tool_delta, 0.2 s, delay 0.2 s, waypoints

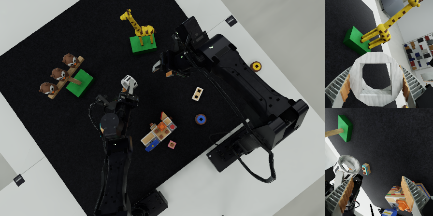R 1 623 169, -66 74 -14, 75 66 -8, 67. L -129 649 124, 15 24 96, 54 -83 12, 58. Camera 833, 0 100 6, 100 0 0

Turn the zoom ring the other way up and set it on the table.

R527543470481514484499 L467477536520485524477
